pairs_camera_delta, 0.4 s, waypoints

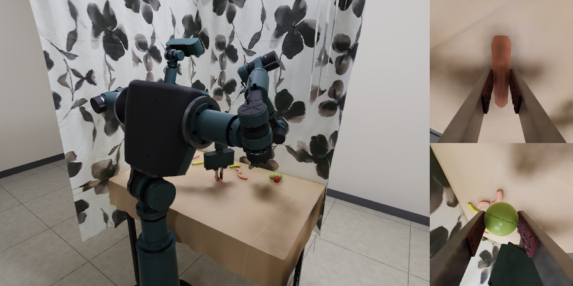R 185 106 1290, -32 64 70, -36 60 -72, 33. L 21 178 1309, 0 95 33, 89 -15 44, 17. Camera 656, 0 -94 -34

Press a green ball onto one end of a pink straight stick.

R: position x=-22 y=+9 z=-37 rotation rx=+0.3 ry=+16.5 rz=+15.7 grip=-12 | L: position x=+0 y=+0 z=+0 grip=-15
